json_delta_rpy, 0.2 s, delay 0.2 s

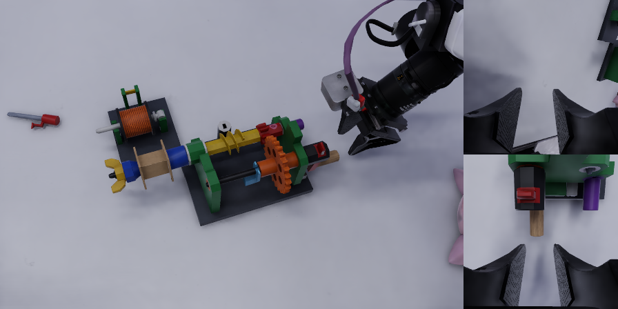R 365 -207 82, -19 61 -77, 94 33 2, 32. L 193 363 65, 65 -35 -68, 40 -61 69, 36. Camera 3 12 706, 47 -5 -88, -1 -100 5

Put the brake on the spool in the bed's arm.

{"left": {"position": {"x": -8.5, "y": 1.2, "z": -1.0}, "rotation": {"roll": -2.5, "pitch": 4.0, "yaw": 6.4}, "grip": 0.42}}
